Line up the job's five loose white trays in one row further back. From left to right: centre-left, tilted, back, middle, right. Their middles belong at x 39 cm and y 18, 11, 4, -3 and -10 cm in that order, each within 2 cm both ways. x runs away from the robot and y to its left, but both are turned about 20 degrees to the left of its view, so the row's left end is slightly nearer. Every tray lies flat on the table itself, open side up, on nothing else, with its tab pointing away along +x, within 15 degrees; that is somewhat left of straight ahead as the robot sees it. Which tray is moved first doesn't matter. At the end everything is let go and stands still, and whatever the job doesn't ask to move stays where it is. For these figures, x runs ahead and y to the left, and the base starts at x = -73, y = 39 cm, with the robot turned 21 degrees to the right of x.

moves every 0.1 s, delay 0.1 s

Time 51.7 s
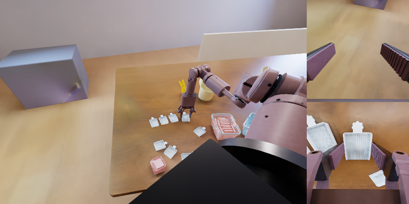C541 R552678418501600500600499507051e590594367 L324677288456567560581501558081e395621182 E463541

R496500512500483500500
R496503511500488500500
R496506510500494500500
R498508506
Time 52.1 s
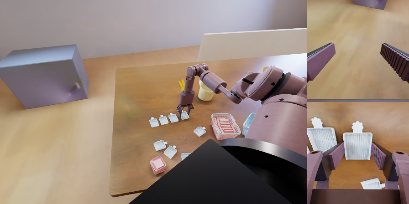C541 R551678423501600500596499528051e586591370 L324677288456567560581501558081e395621182 E463541

R499510502
R500508500
R499505499
R500504500
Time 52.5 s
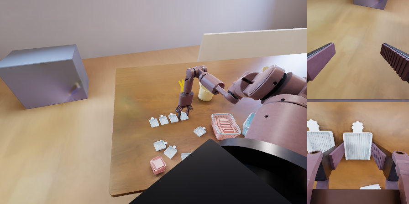C541 R550681424501600500596499529051e584592370 L324677288456567560581501558081e395621182 E463541

R500503500500500500514
R500502499500500500511
R500500499500500500507
R500498500
